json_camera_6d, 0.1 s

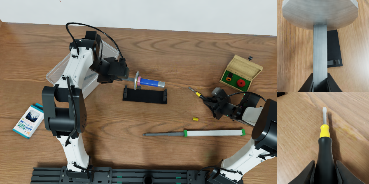R 324 42 985, -61 -33 72, 69 -67 28, 24. L -77 -59 877, 58 34 74, -19 94 -28, 14. Camera 933, 2 -41 -91
{"right": {"position": [0.324, 0.042, 0.985], "rotation": [-0.393, -0.669, -0.631, 0.692, -0.667, 0.277], "gripper": 0.024}, "left": {"position": [-0.077, -0.059, 0.877], "rotation": [0.792, -0.022, -0.610, -0.189, 0.941, -0.279], "gripper": 0.014}}

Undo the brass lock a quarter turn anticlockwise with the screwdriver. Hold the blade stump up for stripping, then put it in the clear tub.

{"right": {"position": [0.317, 0.057, 0.990], "rotation": [-0.374, -0.691, -0.618, 0.685, -0.656, 0.319], "gripper": 0.011}, "left": {"position": [-0.077, -0.059, 0.877], "rotation": [0.792, -0.022, -0.610, -0.189, 0.941, -0.280], "gripper": 0.000}}
